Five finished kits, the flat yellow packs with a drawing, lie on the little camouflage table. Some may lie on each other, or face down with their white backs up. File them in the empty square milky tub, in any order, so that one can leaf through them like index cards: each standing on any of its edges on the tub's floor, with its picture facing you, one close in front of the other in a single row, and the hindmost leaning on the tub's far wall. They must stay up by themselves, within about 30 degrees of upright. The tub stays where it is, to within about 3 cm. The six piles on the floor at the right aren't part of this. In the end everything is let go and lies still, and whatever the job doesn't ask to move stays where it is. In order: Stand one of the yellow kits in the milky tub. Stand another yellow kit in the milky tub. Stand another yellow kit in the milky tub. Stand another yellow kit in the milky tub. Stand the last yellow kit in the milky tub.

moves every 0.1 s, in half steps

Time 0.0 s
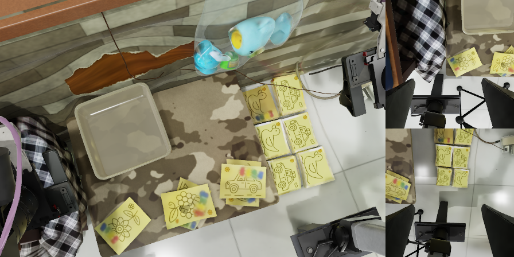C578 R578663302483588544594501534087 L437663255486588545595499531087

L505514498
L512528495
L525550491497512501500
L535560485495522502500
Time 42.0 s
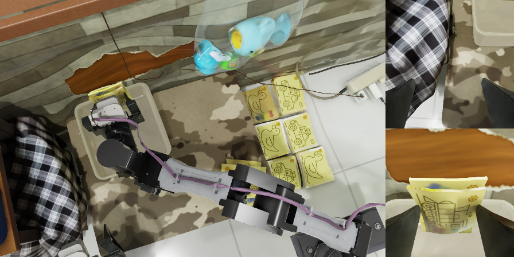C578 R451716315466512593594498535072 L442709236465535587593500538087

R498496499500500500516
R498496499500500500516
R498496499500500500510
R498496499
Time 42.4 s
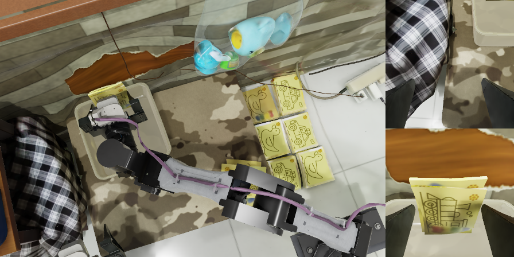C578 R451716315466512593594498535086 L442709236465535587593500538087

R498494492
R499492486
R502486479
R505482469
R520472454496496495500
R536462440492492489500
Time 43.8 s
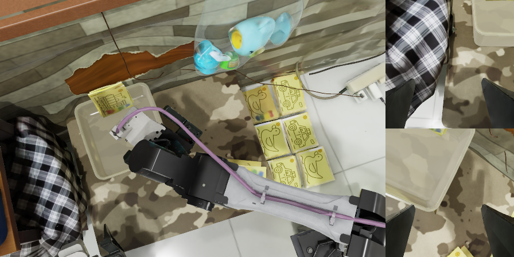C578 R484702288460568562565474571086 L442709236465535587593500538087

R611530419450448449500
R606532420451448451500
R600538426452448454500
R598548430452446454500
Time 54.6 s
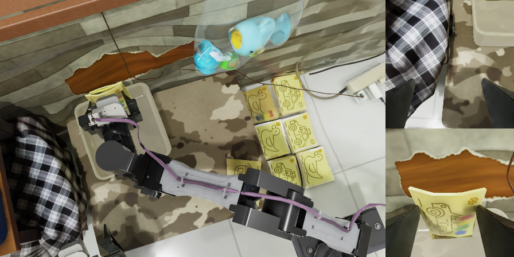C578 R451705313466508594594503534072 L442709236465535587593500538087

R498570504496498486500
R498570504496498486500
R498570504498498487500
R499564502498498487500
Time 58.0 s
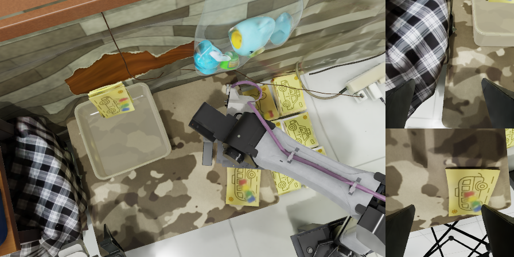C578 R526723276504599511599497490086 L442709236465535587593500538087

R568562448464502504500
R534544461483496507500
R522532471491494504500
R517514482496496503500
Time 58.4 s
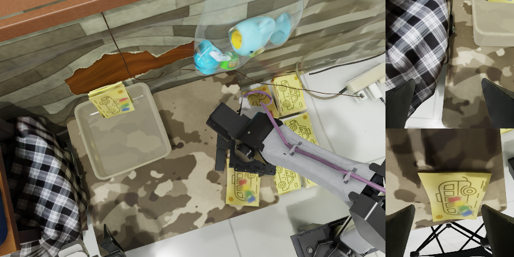C578 R531732272502600499600498490086 L442709236465535587593500538087

R515504485
R513500489
R513498489
R513498489
R513498489
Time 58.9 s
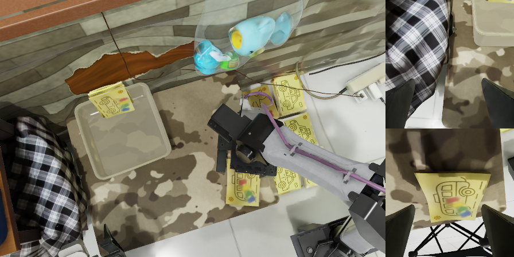C578 R532732271502600499600498491086 L442709236465535587593500538087

R511496492
R505496496
R503498499
R503500499
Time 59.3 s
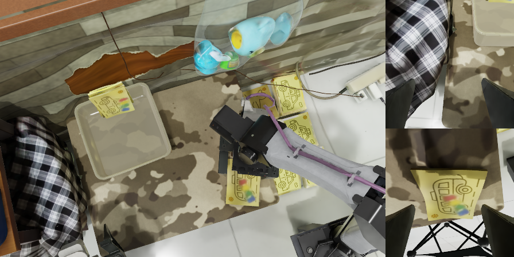C578 R533732270501600499600499491086 L442709236465535587593500538087

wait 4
R506514497
R511528492
R510534494
R504530497
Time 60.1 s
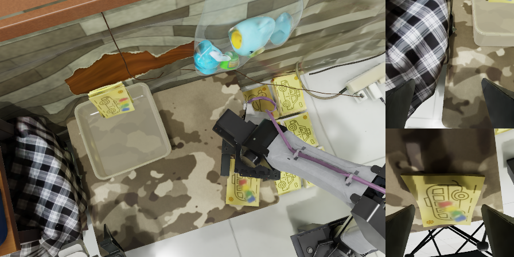C578 R534735269501600499600499491086 L442709236465535587593500538087

R496524503
R497522501
R500524500
R501526498496502495500
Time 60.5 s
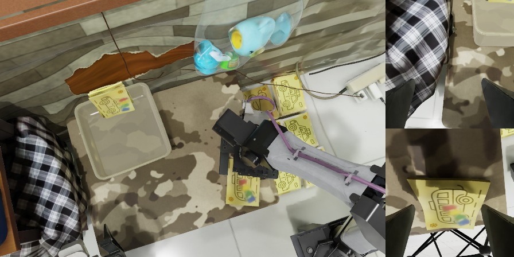C578 R533736271499600501600501491086 L442709236465535587593500538087

R505524496494502494500
R506522494494502494500
R505520496494502494500
R505520496495500493500
R505520496495500493500
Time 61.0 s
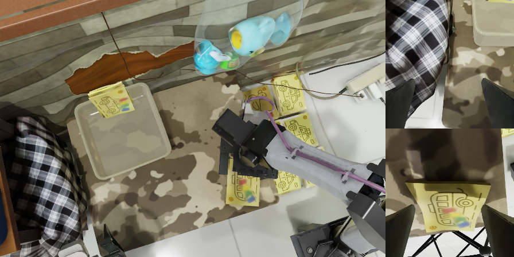C578 R533738270500600500600500491086 L442709236465535587593500538087

R502516496
R500506500
R500504500
R500504500
R500504500
R499504502
R501504503
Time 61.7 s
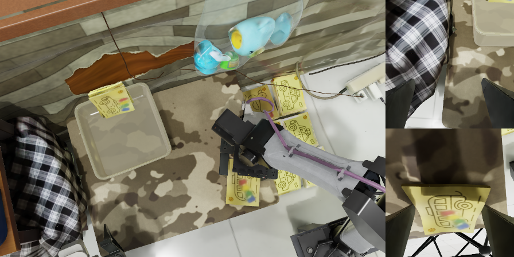C578 R534739270500600499600500491086 L442709236465535587593500538087

R501504503
R501504503
R501504503
R501504503
R501504503501500498482
R501506503501500498482
R501504503501500498489
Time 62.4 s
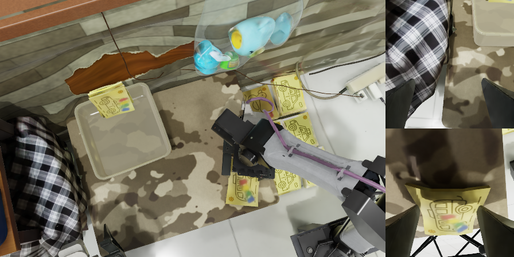C578 R533739270500600498600500491073 L442709236465535587593500538087

R501504503
R501496503
R500488504
R495472504503500499507
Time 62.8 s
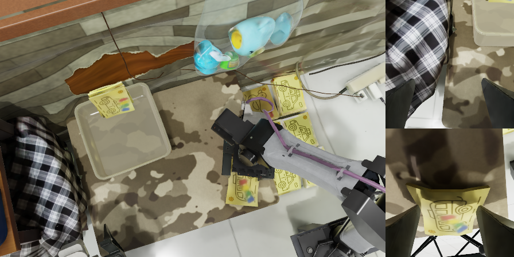C578 R533739270500600498600499491072 L442709236465535587593500538087

R489456508
R476428512514498503500
R457404520525496509500
R432370525547492514500
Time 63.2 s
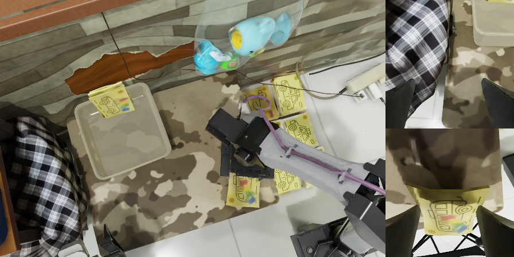C578 R533734269505600498600495493072 L442709236465535587593500538087

R414340534567488520500
R397328540581486523500
R395330544585488523500
R393344548587490519500
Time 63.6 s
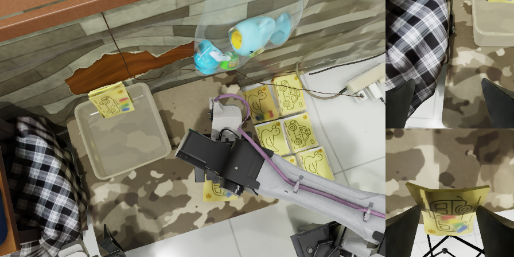C578 R514711273494594535600504507072 L442709236465535587593500538087

R389352552586490516500
R380374559586492516500
R374398562586492512500
R378428564584490508500
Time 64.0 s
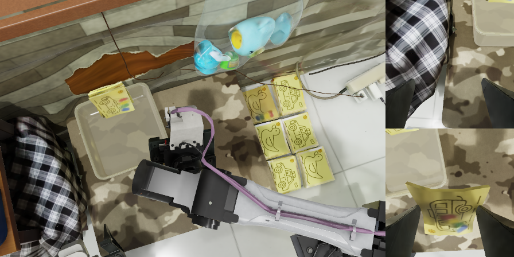C578 R490696279479570568598511518072 L442709236465535587593500538087

R382442564583490506500
R407464559575492499500
R429480553566494492500
R453504545558494485500
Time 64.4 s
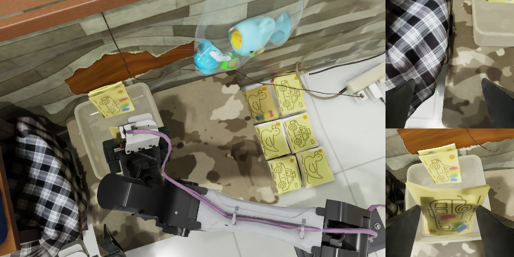C578 R467692289467536587594517528072 L442709236465535587593500538087

R467530541552496478500
R473556542546496472500
R471572546542496472500
R480572546528496472500
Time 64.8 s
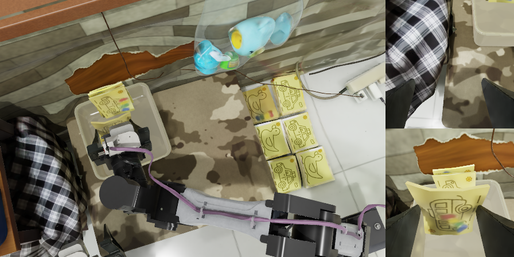C578 R457701295464514592593510534072 L442709236465535587593500538087

R488568544518498471500
R494542542509500482500
R487512536506498494500
R483480520
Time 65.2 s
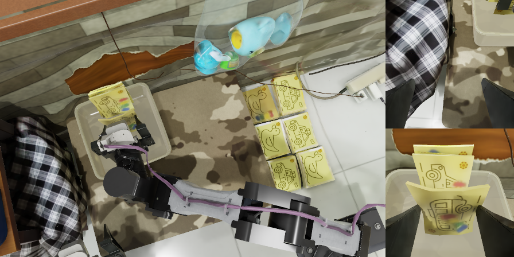C578 R458715301468515593594495533072 L442709236465535587593500538087

R479460509504496509500
R482454504503496511500
R483458502502496508500
R485462503502496508500
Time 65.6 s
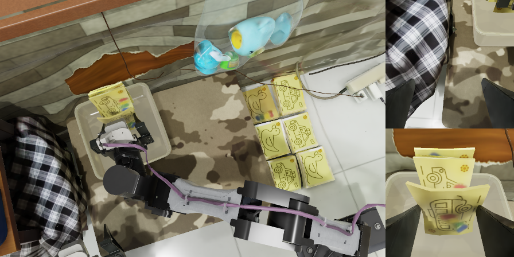C578 R457714302467514593594496534072 L442709236465535587593500538087

R485460503502496508500
R489466503502498505500
R494474503
R497480501
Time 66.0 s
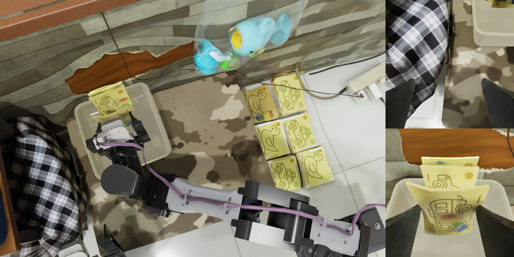C578 R455712302465512593594497535072 L442709236465535587593500538087

R500486500
R502486501
R502486501
R502486501
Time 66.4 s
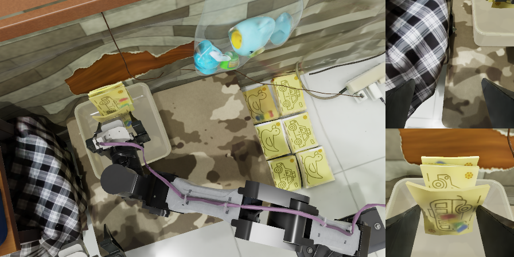C578 R455712302466513593594497535072 L442709236465535587593500538087

R500486500
R500486500
R500486500
R500486500
R500488500
R500490500
R500496500
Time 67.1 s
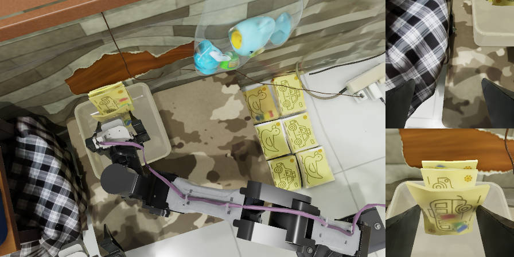C578 R455710302465512593594498535072 L442709236465535587593500538087

hold
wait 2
R493508517
R488516535
R485528546
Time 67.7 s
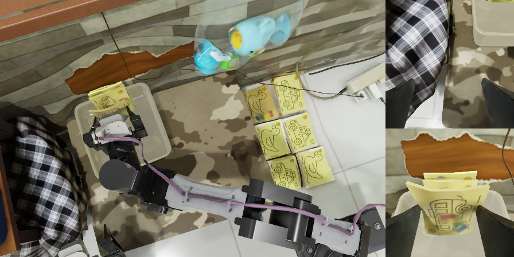C578 R454705306466510594594502534072 L442709236465535587593500538087

R485554549
R485582537497498489500
R485600524497496485500
R487596511495496484500
